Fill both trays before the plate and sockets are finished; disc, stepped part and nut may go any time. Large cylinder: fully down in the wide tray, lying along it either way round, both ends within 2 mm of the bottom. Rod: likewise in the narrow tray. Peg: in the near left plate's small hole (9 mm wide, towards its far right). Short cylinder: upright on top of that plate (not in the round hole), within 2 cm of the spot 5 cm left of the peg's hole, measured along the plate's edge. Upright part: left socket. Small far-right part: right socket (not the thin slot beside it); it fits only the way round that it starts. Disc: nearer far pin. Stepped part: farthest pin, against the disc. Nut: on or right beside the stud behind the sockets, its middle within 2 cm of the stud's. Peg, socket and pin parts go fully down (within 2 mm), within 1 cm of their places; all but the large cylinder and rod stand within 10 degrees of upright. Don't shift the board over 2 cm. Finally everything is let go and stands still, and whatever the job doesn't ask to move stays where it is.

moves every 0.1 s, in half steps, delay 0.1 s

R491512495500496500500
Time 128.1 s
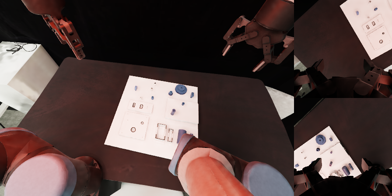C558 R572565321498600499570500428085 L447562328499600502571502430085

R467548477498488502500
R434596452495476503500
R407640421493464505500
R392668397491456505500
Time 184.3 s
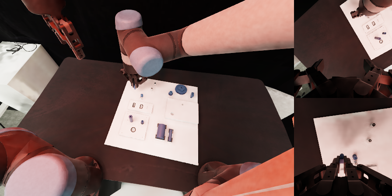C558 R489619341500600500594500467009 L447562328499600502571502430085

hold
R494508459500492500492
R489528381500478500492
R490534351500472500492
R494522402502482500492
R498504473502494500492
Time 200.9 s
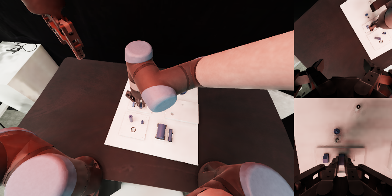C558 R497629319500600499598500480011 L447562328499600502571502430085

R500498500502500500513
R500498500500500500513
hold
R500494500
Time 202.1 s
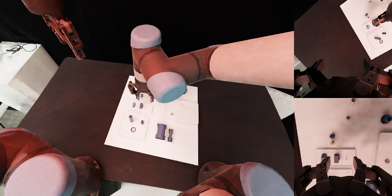C558 R501619321500600500598500479050 L447562328499600502571502430085

hold
hold
hold
R511502508
R541506534
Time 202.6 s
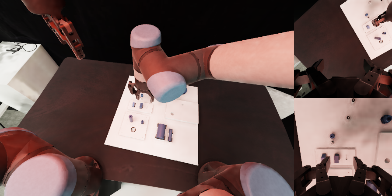C558 R502619321500600500598500480050 L447562328499600502571502430085

R585514565
R628520588
R658522592
R673524585
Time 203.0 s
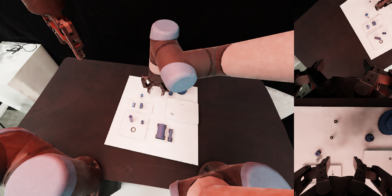C558 R522622336500600500598500480050 L447562328499600502571502430085

R666524565
R641520545
R593514524
R543508508
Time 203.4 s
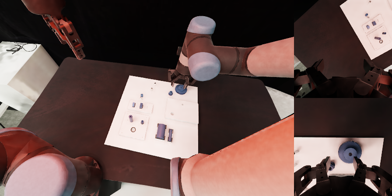C558 R548625345500600500598500479050 L447562328499600502571502430085

R512504500
hold
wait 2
R500510498
R500516498
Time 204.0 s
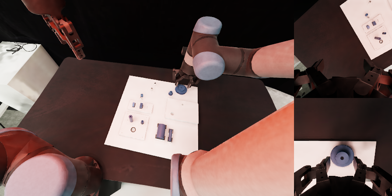C558 R549625346500600500598500480050 L447562328499600502571502430085

R500520498
R500520498
R500516498
R500514500
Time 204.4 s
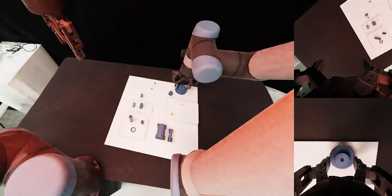C558 R549628345500600500598500480050 L447562328499600502571502430085

R500508500
R500506500
R500502498500500500460
R500502498500500500460
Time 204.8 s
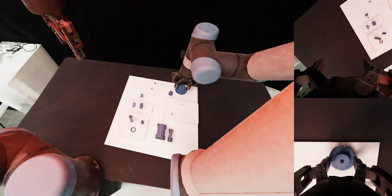C558 R549630345500600500598500480049 L447562328499600502571502430085

R500500500500500500460
R500498500500500500468
R500498502500500500469
R502496502500500500469
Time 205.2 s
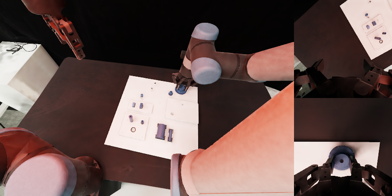C558 R549630345500600500598500480031 L447562328499600502571502430085

R502492502
R500486502
R500478502
R500474502
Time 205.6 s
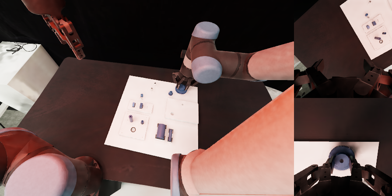C558 R549628345500600499598500480031 L447562328499600502571502430085

R480456501
R460440500
R465452501
R486476502
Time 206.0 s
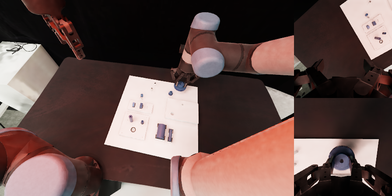C558 R545621345500600499598500480031 L447562328499600502571502430085

R500496502
R500496502
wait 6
R479500503
R430504506
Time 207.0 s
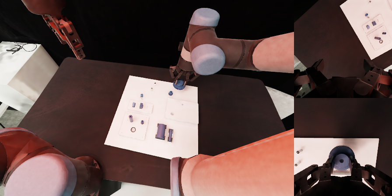C558 R544619345500600500598500480031 L447562328499600502571502430085

R370510507
R332516499
R332518487
R377516484
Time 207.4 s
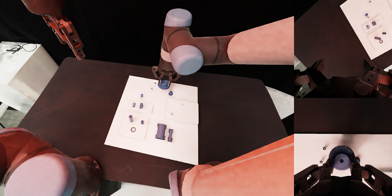C558 R517621345500600500598500480031 L447562328499600502571502430085

R441510489
R484504498
hold
hold
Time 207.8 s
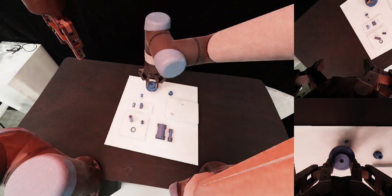C558 R510622344500600500598500480031 L447562328499600502571502430085

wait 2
R500508500
R500512498
R500510498
R500510498
R500510498
R500510498
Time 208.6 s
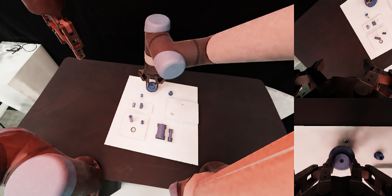C558 R510624344500600500598500480031 L447562328499600502571502430085

R500508498
R500508498
R500508498
R500506498
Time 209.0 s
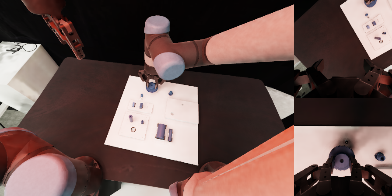C558 R510625344500600500598500480031 L447562328499600502571502430085

R500506498
R501506496
R501508496
R501510496
R500510498
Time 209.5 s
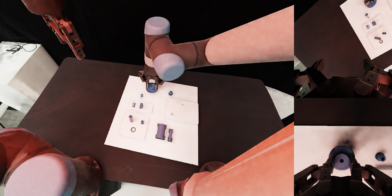C558 R510625344500600500598500480031 L447562328499600502571502430085

R500510498
R502508498
R502508500
R500508500
